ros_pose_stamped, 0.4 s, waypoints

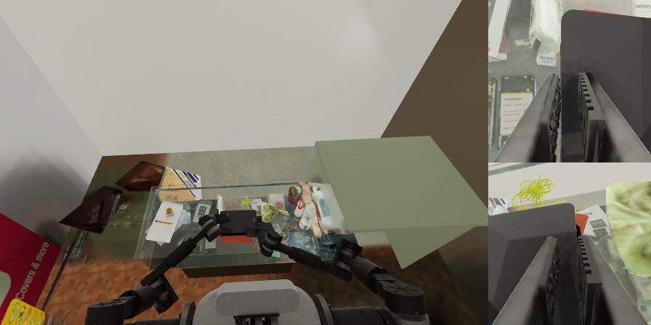R 552 -52 48, 82 9 -56, -2 -98 -18, 12. L 563 149 47, 44 -15 -89, -1 -99 17, 11. Camera -43 21 1268, 64 -2 -77, -5 -100 -2
right_pose: {position: {x: 0.5517, y: -0.0520, z: 0.0476}, orientation: {x: -0.882, y: 0.051, z: -0.462, w: 0.078}}
right_gripper: {position: 0.0119}
left_pose: {position: {x: 0.5630, y: 0.1493, z: 0.0472}, orientation: {x: 0.971, y: 0.014, z: 0.224, w: 0.083}}
left_gripper: {position: 0.0113}

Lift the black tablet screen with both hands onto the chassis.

right_pose: {position: {x: 0.5479, y: -0.0536, z: 0.0481}, orientation: {x: -0.882, y: 0.054, z: -0.462, w: 0.077}}
right_gripper: {position: 0.0077}
left_pose: {position: {x: 0.5607, y: 0.1457, z: 0.0466}, orientation: {x: 0.971, y: 0.013, z: 0.224, w: 0.084}}
left_gripper: {position: 0.0094}
